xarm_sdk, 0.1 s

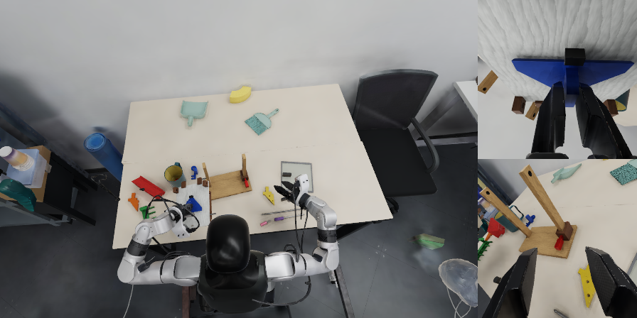R 309 -186 169, 66 68 -30, 52 -71 -47, 45. L 231 168 167, 58 -34 -74, 0 91 -42, 10. Camera -85 -32 1110, 48 0 -88, -3 -100 -2
right.set_servo_cartesian([309.1, -185.6, 169.4, -122.3, -56.0, -16.5])
right.set_gripper_position(455)
left.set_servo_cartesian([231.0, 168.3, 166.9, -150.5, 32.0, -163.2])
left.set_gripper_position(101)

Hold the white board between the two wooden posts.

right.set_servo_cartesian([311.4, -162.7, 164.3, -109.3, -52.3, -20.5])
right.set_gripper_position(444)
left.set_servo_cartesian([232.6, 148.5, 201.9, -136.2, 32.8, -154.5])
left.set_gripper_position(0)
